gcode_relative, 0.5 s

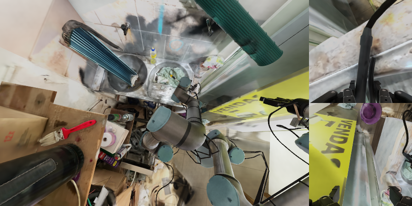R 375 -311 408, 46 0 -89, 1 100 1, 88. L 553 27 18, 15 -33 -93, -80 51 -32, 37. Camera 249 330 975, 15 1 -99, 3 -100 -1

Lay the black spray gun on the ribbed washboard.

T2 G91 G1 X-26.4 Y68.2 Z22.9 A14.3 B15.9 C13.3 S0.0
